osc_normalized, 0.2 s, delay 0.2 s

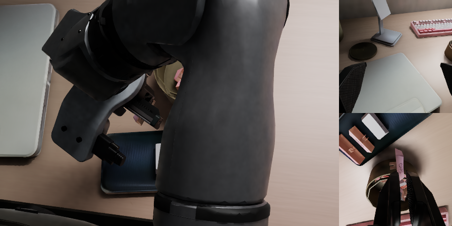R 220 1 90, 9 -1 -100, 46 89 3, 7. L 169 279 190, 90 -36 -26, -36 -93 3, 82. Camera 20 -212 708, 28 27 -92, 17 -96 -23

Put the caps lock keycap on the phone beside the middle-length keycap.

[-0.052, 0.029, -0.022, -0.022, -0.010, 0.153, 1.00, 0.000, 0.000, 0.000, 0.000, 0.000, 0.000, -1.00]
